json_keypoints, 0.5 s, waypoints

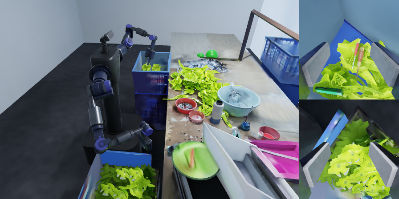R 346 -443 -147, 6 11 -99, 62 -78 -5, 50. L 225 637 154, -29 -20 -94, -57 82 0, 53. Camera 494 -1560 1135, -9 82 -56, 99 11 0
{"right": {"points": [338.9, -456.2, -27.5, 324.3, -415.4, -144.8, 367.6, -470.5, -148.4]}, "left": {"points": [259.1, 660.5, 266.2, 203.9, 666.7, 153.7, 245.3, 606.4, 153.9]}}

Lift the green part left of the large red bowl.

{"right": {"points": [407.7, -341.0, 119.9, 393.3, -306.2, 0.7, 441.1, -357.8, 0.6]}, "left": {"points": [260.4, 660.1, 264.5, 204.9, 665.9, 152.2, 246.8, 606.0, 152.2]}}
